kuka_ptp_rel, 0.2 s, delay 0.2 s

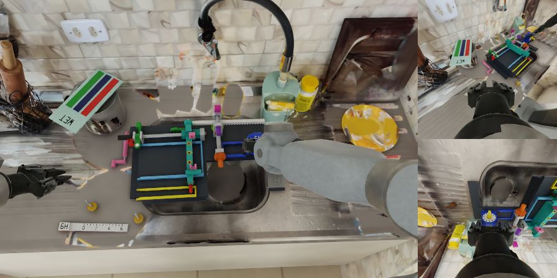R joints -107 -70 47 107 -16 7 -20, 571 -220 105, 52 1 -85, -2 100 0, 54. L joints -116 -20 162 -114 -89 36 21, 467 302 163, 48 -39 -79, -63 -77 0, 22. Camera 126 -62 952, 48 -2 -88, -4 -100 0

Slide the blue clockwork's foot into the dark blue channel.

R: PTP_REL {A1 -0.15, A2 -0.15, A3 0.25, A4 -0.04, A5 0.15, A6 -0.08, A7 -0.20}
R: GRIP(12.6)
